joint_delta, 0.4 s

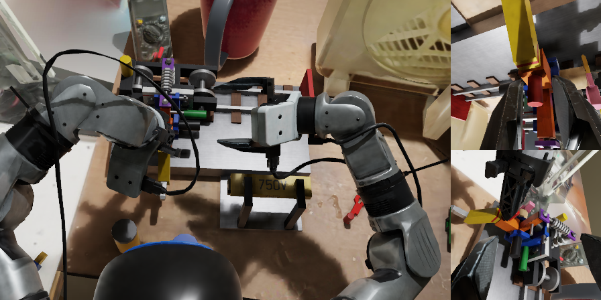R joints -61 -63 27 6 37 -6 65, 326 -61 192, 22 91 -36, 76 7 65, 69. L joints -107 43 -69 22 17 -66 -72, 332 27 119, 39 -20 -90, 41 91 -2, 21. Camera -3 -2 716, 46 -10 -88, -5 -99 9

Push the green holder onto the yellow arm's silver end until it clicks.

R765371353407713534360480 L440557463492343491444555
